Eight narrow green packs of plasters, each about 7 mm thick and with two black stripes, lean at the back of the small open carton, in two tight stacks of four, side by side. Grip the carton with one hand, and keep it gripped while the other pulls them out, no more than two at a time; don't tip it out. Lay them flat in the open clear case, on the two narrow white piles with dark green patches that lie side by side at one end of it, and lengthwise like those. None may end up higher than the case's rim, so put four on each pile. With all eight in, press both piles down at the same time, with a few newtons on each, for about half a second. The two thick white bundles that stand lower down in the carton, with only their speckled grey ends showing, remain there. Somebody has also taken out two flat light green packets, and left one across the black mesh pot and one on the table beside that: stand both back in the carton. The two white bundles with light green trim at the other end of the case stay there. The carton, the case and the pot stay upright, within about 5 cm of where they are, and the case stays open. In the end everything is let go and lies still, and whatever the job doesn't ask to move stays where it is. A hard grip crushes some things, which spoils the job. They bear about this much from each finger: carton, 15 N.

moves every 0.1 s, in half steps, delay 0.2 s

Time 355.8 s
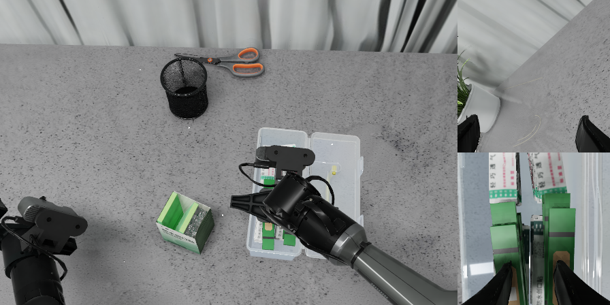C563 R521705322498594535599505491031 L417668320459522589557582505074

R500516494
R500516494
R500516494
R500516494
R500516494
R502522492
R501526490
R501526490
R502526492496500494500
R502524492496500494500
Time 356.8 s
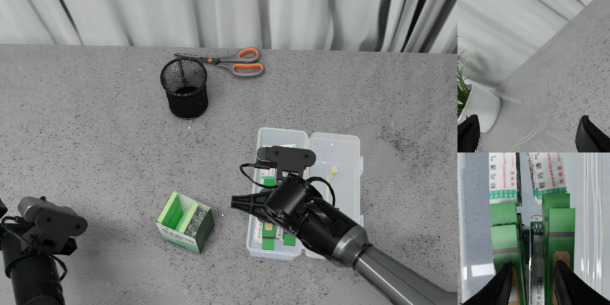C563 R521705322498593536599506491031 L417668320459522589557582505074

R502524492496500494500
R502526492496500494500
R502526492496500494500
R502524492496500494500
R502526492496500494500
R502526492496500494500
R504526492496500494500
R502512496494500496500
R498498498494500496500
R496488500496498496500
R496482500
R496474500502500498500
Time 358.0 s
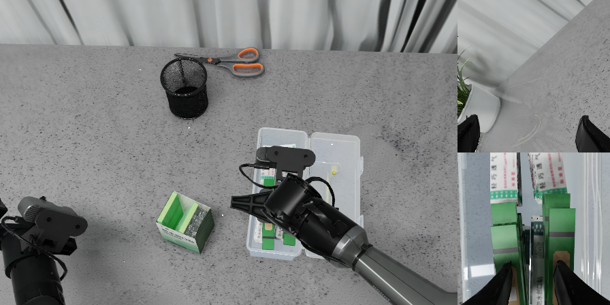C563 R521704322499594535600505491031 L417668320459522589557582505074

R498468500508500498500
R502454498520500497500
R508436498530500496500
R522426495538496498500
R534428494542492498500
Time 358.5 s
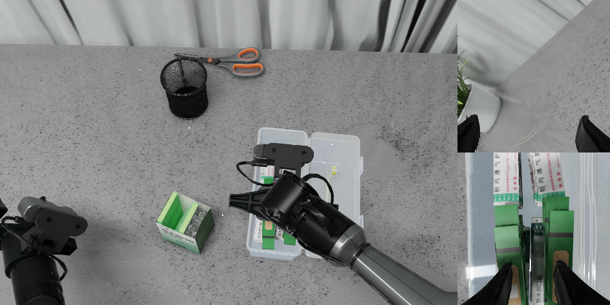C563 R521699322501591541600503492031 L417668320459522589557582505074

R550436493540488496500
R558442495538486496500
R568454494532486498500
R572464494524486499500
R562474499518488497500
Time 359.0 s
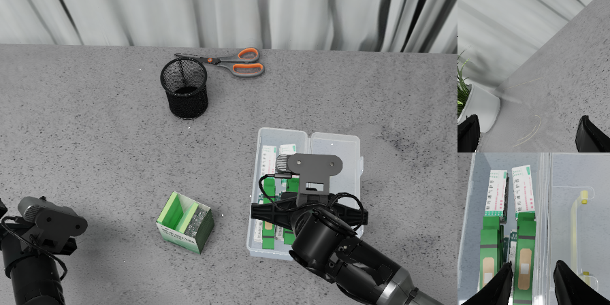C563 R532689319498580560600503499031 L417668320459522589557582505074

R554480501514490497500
R542484504512492497500
R536488504510492497500
R526490505508492498500
R518492505506492500500
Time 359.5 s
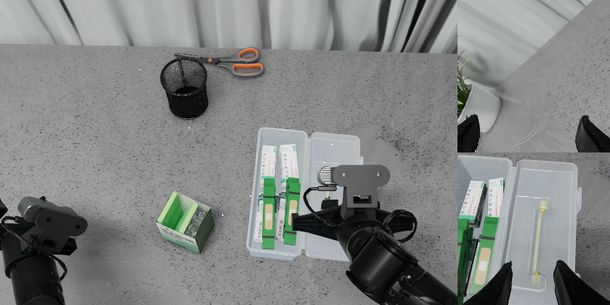C563 R545685317495575566600502504031 L417668320459522589557582505074

R512492507506494500500
R508494508506494500500
R506494508506494500500
R506494508506494500500
R506494508506496500500
